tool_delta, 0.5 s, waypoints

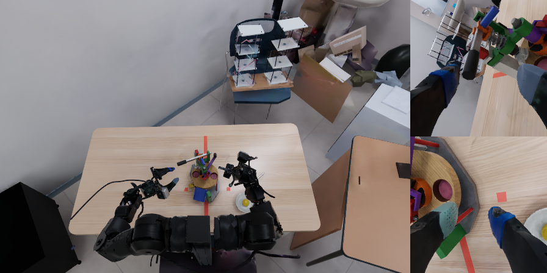R 96 1068 443, -22 90 37, 92 32 -22, 32. L -153 1003 416, 82 12 56, 23 83 -51, 50. Camera 1224, -2 86 52, 100 2 0

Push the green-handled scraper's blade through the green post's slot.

R500569531475485535501 L506516485503507458515
